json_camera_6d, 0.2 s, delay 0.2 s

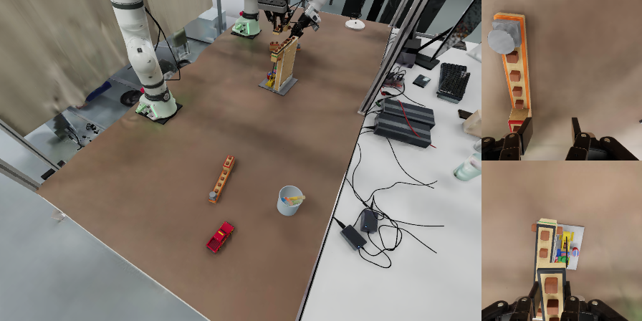R 178 -627 1030, 12 38 92, -89 -36 26, 31. L 343 -827 1500, -50 57 66, 10 79 -60, 49. Camera 850, -1 -58 -82
{"right": {"position": [0.178, -0.627, 1.030], "rotation": [-0.432, 0.851, -0.298, -0.894, -0.361, 0.265], "gripper": 0.031}, "left": {"position": [0.343, -0.827, 1.500], "rotation": [0.860, 0.233, 0.454, 0.104, 0.792, -0.602], "gripper": 0.049}}

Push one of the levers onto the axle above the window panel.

{"right": {"position": [0.236, -0.676, 1.055], "rotation": [-0.522, 0.814, -0.254, -0.839, -0.436, 0.326], "gripper": 0.000}, "left": {"position": [0.351, -0.847, 1.556], "rotation": [0.871, 0.287, 0.399, -0.004, 0.816, -0.578], "gripper": 0.049}}
